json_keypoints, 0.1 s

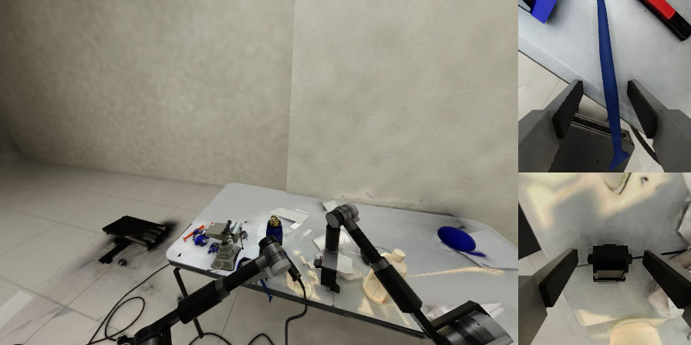R 549 -231 31, -2 -8 -100, 92 -40 1, 54. L 560 23 14, 25 9 -97, 34 -94 0, 38. Base. Camera 130 0 696, 90 4 -44, 3 -100 -3
{"right": {"points": [551.6, -221.9, 150.2, 514.6, -216.5, 30.2, 582.9, -246.3, 31.0]}, "left": {"points": [530.7, 12.0, 129.8, 570.0, -4.1, 13.9, 550.3, 49.9, 14.0]}, "base": [0.0, 0.0, 0.000]}

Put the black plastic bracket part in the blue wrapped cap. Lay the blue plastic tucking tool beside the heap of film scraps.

{"right": {"points": [552.4, -222.5, 148.4, 529.9, -223.8, 28.8, 567.9, -240.4, 29.0]}, "left": {"points": [531.5, 11.9, 129.7, 564.8, 12.6, 14.0, 557.4, 33.0, 14.0]}, "base": [-0.2, 0.1, -0.001]}
